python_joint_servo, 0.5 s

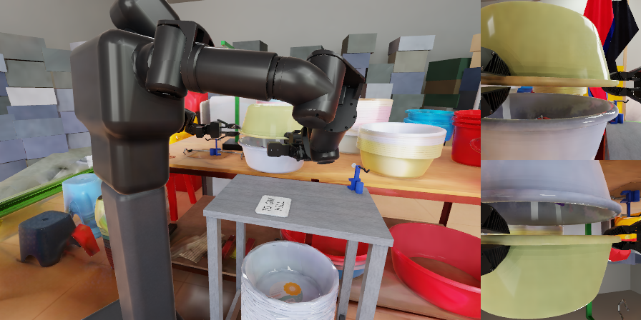R joints -77 -64 105 -92 20 -16 -31, 547 -160 174, 62 78 0, 1 -1 100, 11. L joints -64 62 -86 -90 -25 -21 24, 549 126 175, 58 -81 0, 0 0 -100, 11. Camera -275 -706 360, 68 68 -28, 71 -71 0
right.servo_j([-1.343, -1.117, 1.827, -1.605, 0.345, -0.287, -0.542])
right.gripper.move(0.011)
left.servo_j([-1.119, 1.078, -1.497, -1.575, -0.434, -0.369, 0.424])
left.gripper.move(0.011)

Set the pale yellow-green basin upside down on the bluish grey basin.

right.servo_j([-1.331, -1.129, 1.837, -1.645, 0.312, -0.249, -0.493])
right.gripper.move(0.000)
left.servo_j([-1.121, 1.025, -1.511, -1.456, -0.412, -0.471, 0.427])
left.gripper.move(0.000)
